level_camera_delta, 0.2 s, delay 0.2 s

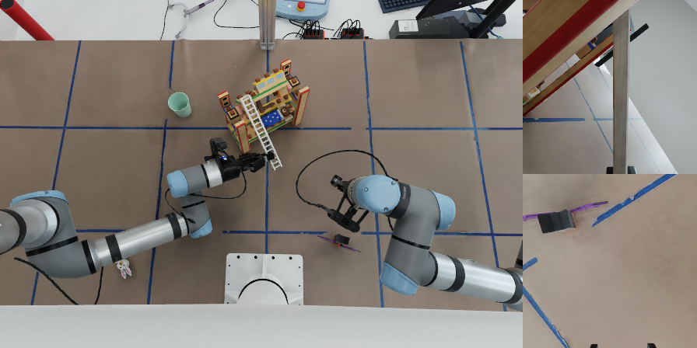R 241 908 170, 4 98 21, -85 -8 52, 46. L 5 935 290, 91 22 35, 38 -78 -50, 15. Camera 1103, -2 97 24, 100 2 0

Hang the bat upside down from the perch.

R504559366510480487501 L496406503448505461499
